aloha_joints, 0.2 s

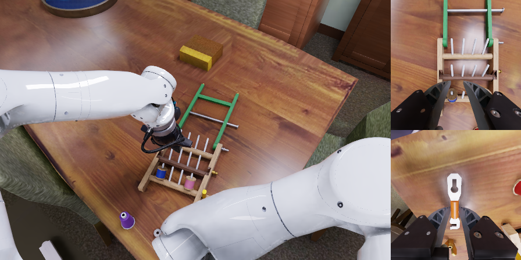R joints 11 -94 -37 -113 36 52 37, 241 29 13, 15 -11 -98, 60 80 0, 14. L joints -25 -48 46 -94 -157 40 42, 483 209 105, 18 -2 -98, -8 -100 1, 24. Camera 84 6 804, 56 18 -81, 30 -95 0
[-0.440, -0.831, 0.806, -1.647, -2.734, 0.690, 0.725, 0.29, 0.192, -1.643, -0.652, -1.980, 0.622, 0.900, 0.646, 0.17]

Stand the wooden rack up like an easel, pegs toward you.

[-0.448, -0.846, 0.809, -1.592, -2.755, 0.737, 0.725, 0.29, 0.192, -1.643, -0.652, -1.980, 0.622, 0.900, 0.646, 0.00]
